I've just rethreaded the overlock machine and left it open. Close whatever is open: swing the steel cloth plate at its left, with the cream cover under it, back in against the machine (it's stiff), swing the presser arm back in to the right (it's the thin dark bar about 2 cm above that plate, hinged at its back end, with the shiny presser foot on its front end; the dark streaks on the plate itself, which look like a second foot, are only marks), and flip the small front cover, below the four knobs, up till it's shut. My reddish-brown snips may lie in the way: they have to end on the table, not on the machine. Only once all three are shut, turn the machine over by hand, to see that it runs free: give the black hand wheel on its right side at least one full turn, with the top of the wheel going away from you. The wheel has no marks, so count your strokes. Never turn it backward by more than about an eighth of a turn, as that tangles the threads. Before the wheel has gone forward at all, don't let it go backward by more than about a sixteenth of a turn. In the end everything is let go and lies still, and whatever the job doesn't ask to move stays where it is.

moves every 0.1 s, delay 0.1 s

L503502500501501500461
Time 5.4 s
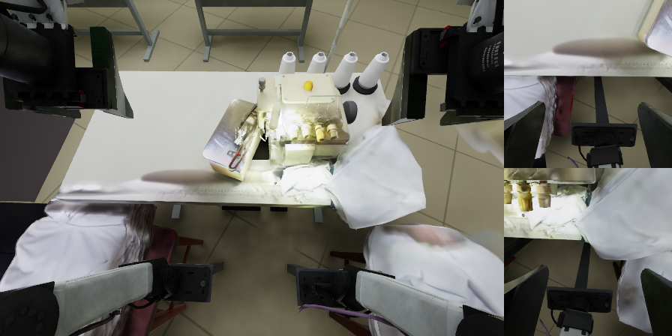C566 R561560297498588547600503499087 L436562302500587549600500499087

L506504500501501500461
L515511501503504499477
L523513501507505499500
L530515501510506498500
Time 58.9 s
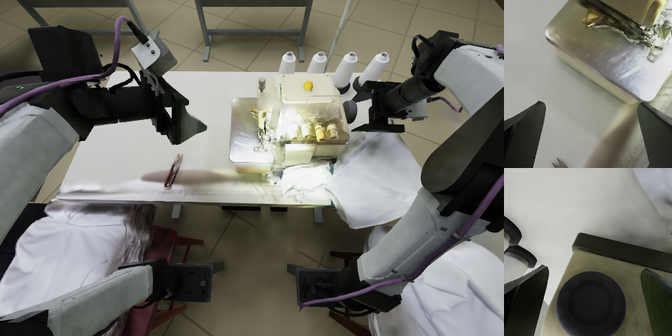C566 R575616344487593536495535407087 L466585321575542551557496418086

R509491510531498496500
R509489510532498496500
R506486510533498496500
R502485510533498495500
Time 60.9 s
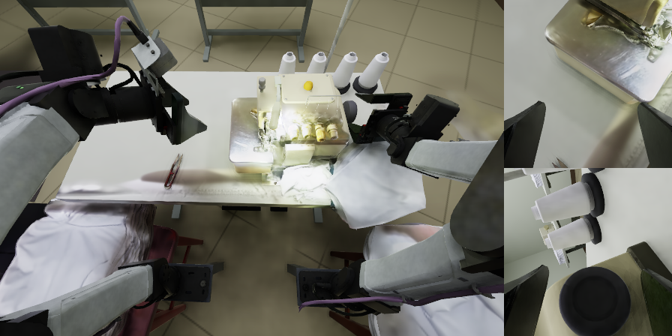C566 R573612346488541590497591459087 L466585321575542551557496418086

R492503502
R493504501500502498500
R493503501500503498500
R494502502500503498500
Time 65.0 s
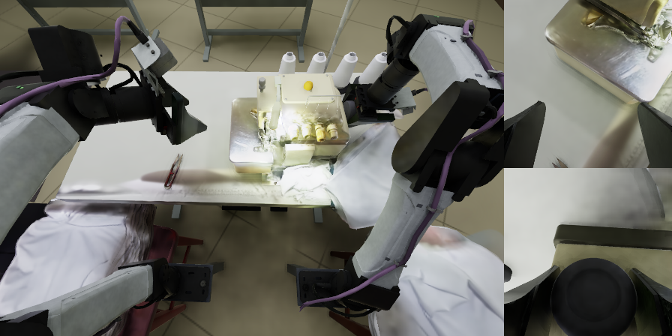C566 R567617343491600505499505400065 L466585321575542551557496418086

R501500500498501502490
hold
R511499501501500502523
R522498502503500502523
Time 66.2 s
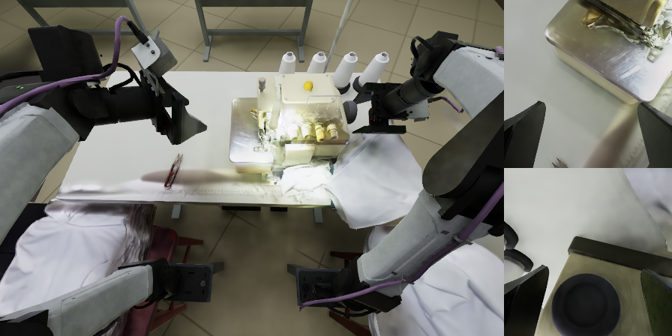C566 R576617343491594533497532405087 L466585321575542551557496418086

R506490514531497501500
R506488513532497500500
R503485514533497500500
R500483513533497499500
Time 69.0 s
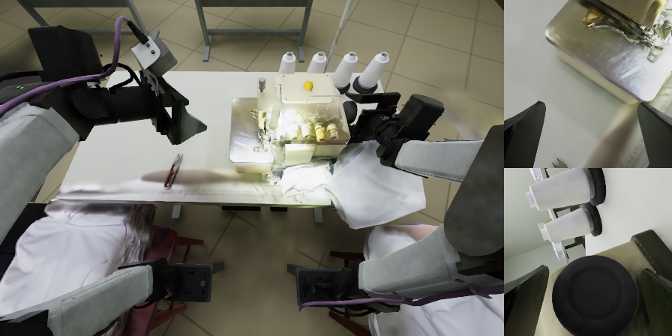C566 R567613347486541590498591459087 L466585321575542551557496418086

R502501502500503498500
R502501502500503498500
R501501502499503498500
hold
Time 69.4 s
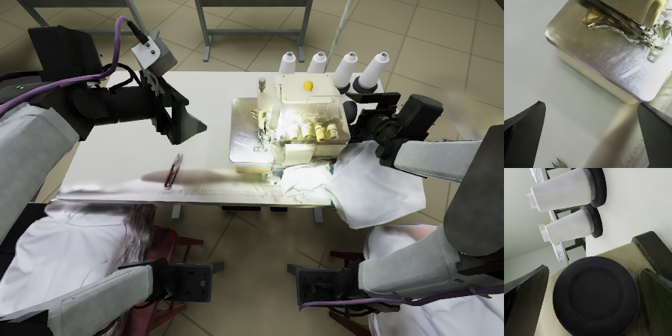C566 R567613347488541591498591459087 L466585321575542551557496418086

hold
hold
hold
hold
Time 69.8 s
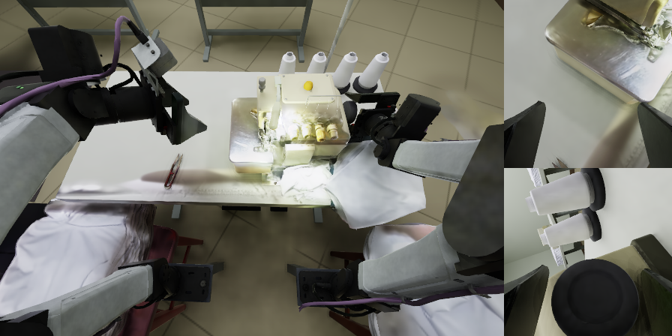C566 R567613347490541591499591459087 L466585321575542551557496418086

hold
hold
R499502499
R499502499497499501460
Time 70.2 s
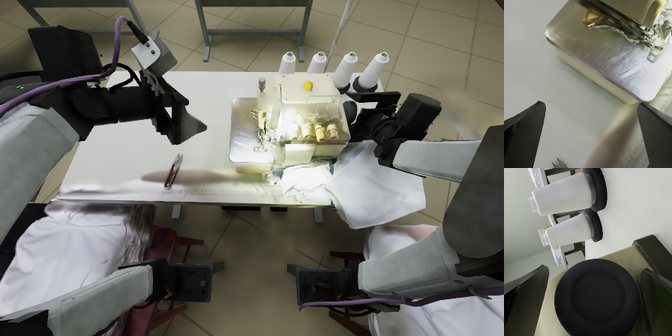C566 R567613347490541591499591459087 L466585321575542551557496418086

R499503498495499501460
R500503498491499501460
R500502499488500501460
R500503498482500501460
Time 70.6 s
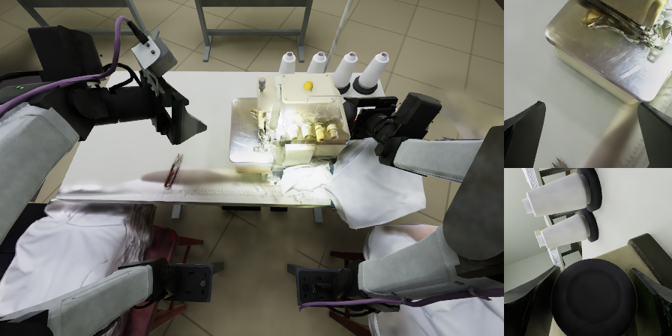C566 R567614347490546588499589454064 L466585321575542551557496418086

R500505497477500501460
R500505496474500501490
R500505495472500501490
R500505495472500501490
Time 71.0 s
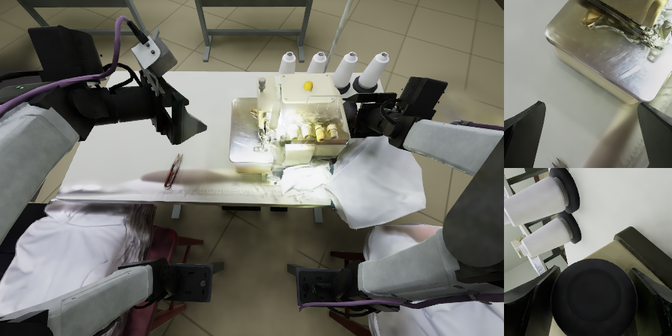C566 R567615347492566575499575434064 L466585321575542551557496418086

R500505495472499502490
R500504494473499502490
R500504494473499502490
R500503494473499503490
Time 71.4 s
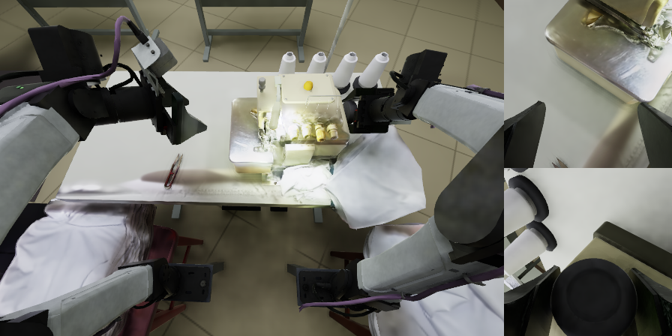C566 R567616346492584553499553415064 L466585321575542551557496418086

R500503493473500503490
R499503493473500503490
R500502493474500503490
R500501493476500503490
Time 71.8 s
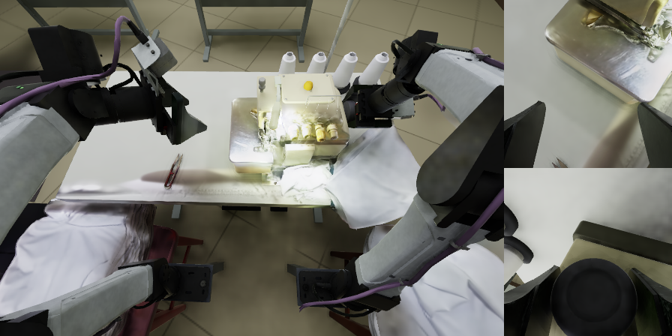C566 R567617344492595530499530405064 L466585321575542551557496418086

R500501493477500503490
R500500495482501502490
R500500495486501502490
R500500497492501502490
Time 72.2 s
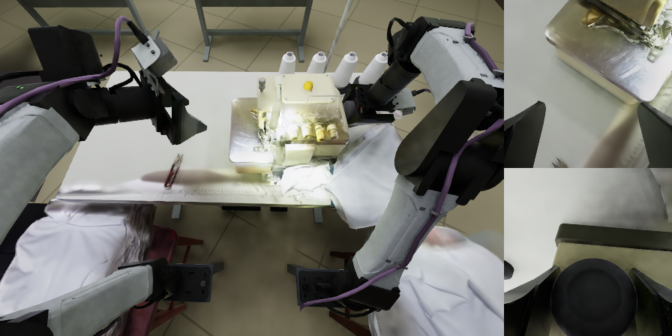C566 R567617343491599508499508400064 L466585321575542551557496418086

R500500498495501502490
R500500500498501502490
hold
hold
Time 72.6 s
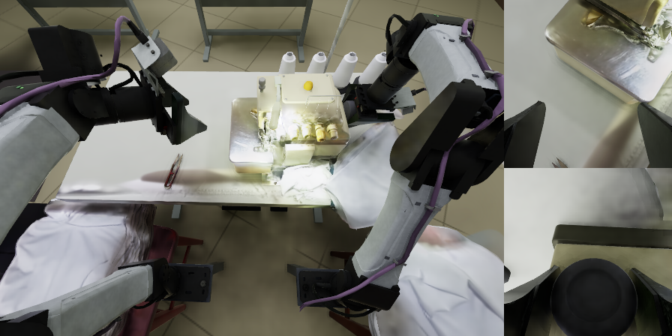C566 R567617343491599505499505400064 L466585321575542551557496418086

R502500500498501502524
R505499500499501502524
R510499501500500502522
R513507495497500503500
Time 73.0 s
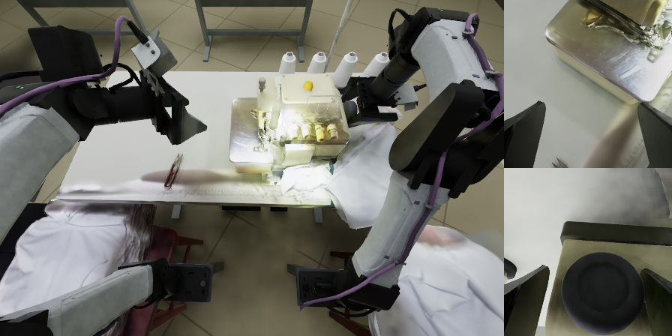C566 R568614346492599509499509400087 L466585321575542551557496418086

R518508492497500503500
R522509492499500503500
R520505492504499503500
R517500493510498503500
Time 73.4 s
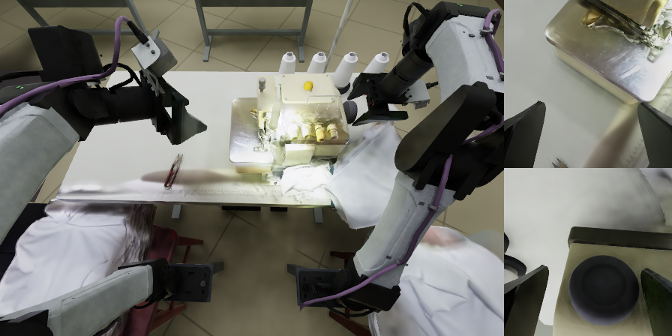C566 R574613345492599511497510401087 L466585321575542551557496418086

R514486490516497503500
R514466493522496501500
R514451493525496500500
R512449491524496499500
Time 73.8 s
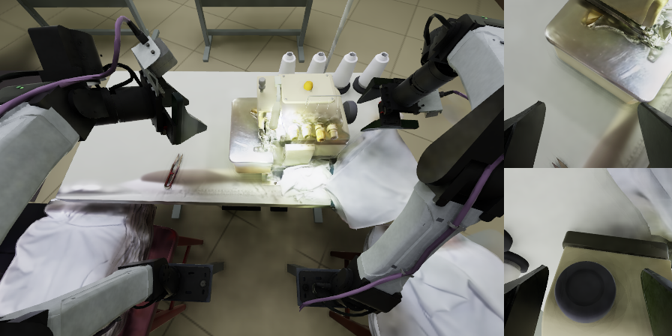C566 R580607340490596524496524403087 L466585321575542551557496418086

R506463490517496500500
R502477491512496501500
R499493496506496502500
R498502497503497502500
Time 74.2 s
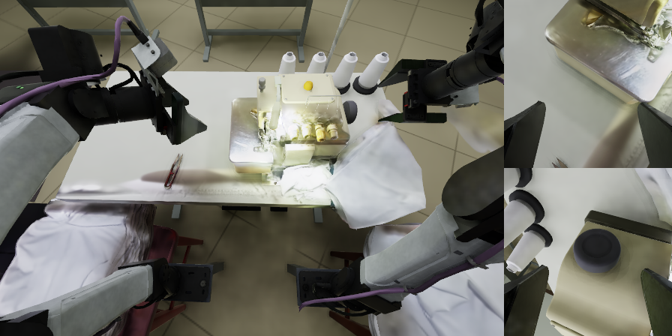C566 R582595337492592538497538408087 L466585321575542551557496418086

R499504498502497502500
R499504498502497502500
R499504498501497501500
R500504498
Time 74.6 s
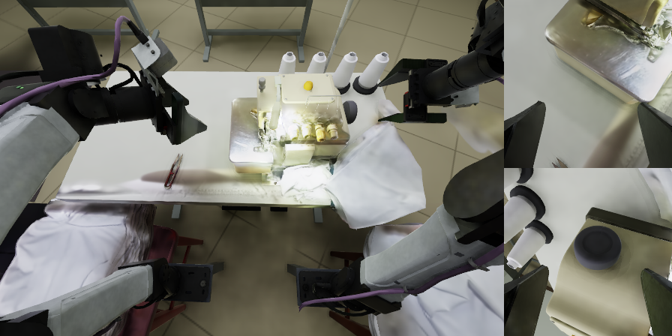C566 R581595337490592539498539408087 L466585321575542551557496418086

R500503498
R500502499
hold
hold
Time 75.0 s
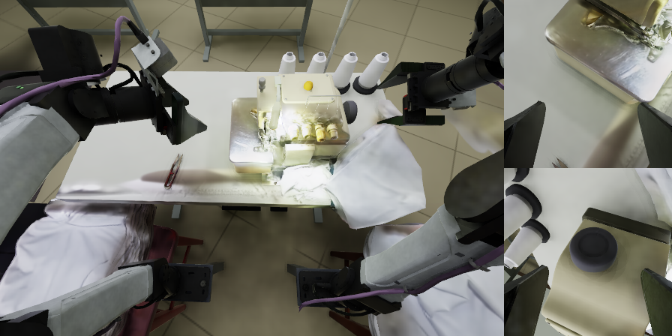C566 R582596337489591539499539408087 L466585321575542551557496418086

R500498500
R500498499
hold
hold
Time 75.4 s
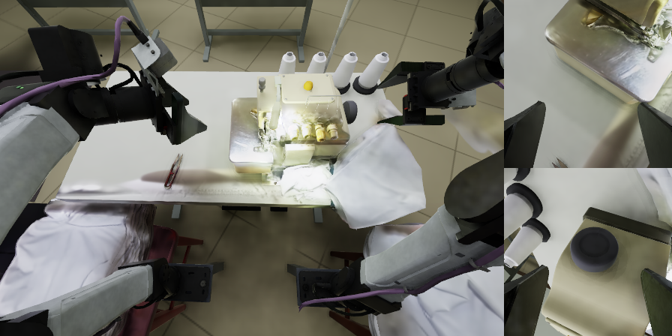C566 R582596337489591540499540408087 L466585321575542551557496418086

hold
hold
hold
hold
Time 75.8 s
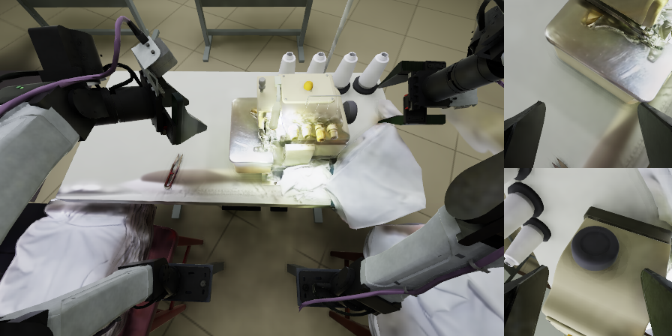C566 R582596337489591540499540408087 L466585321575542551557496418086

hold
hold
hold
hold
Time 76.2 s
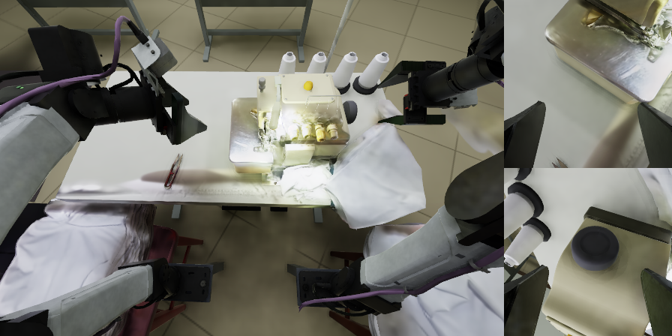C566 R582596337489591540499540408087 L466585321575542551557496418086

hold
hold
hold
hold
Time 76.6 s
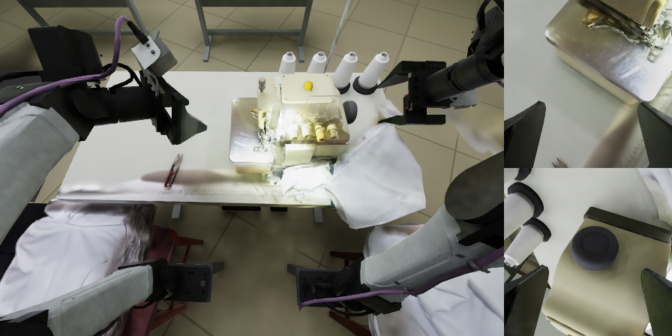C566 R582596337489591540499540408087 L466585321575542551557496418086

hold
hold
hold
hold
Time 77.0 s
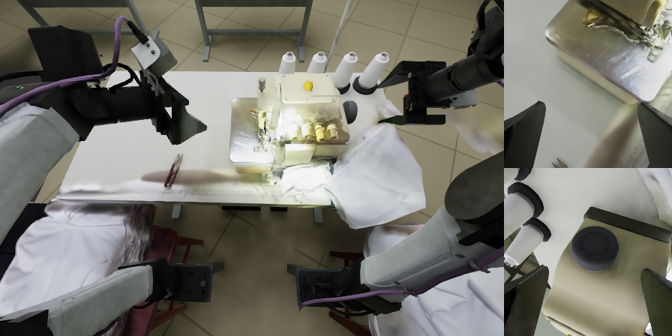C566 R582596337489591540499540408087 L466585321575542551557496418086

done
